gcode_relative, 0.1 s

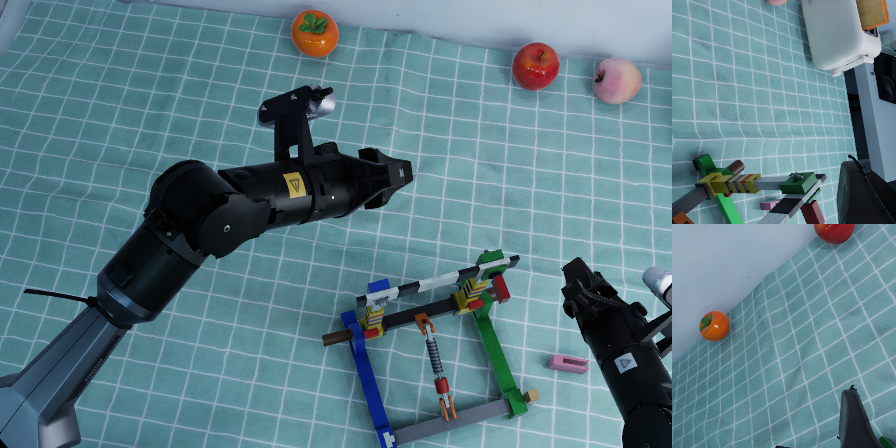R 319 -236 252, 86 21 -47, -18 -74 -65, 29. L 341 3 394, 54 -64 -55, -12 -70 70, 29. Camera -5 3 1022, 41 6 -91, 15 -99 0

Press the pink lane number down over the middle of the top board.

T1 G91 G1 X-2.0 Y-10.3 Z-4.6 A3.9 B5.1 C-3.5 S29.9
T2 G91 G1 X6.1 Y4.8 Z0.7 A-3.7 B4.2 C4.0 S29.8
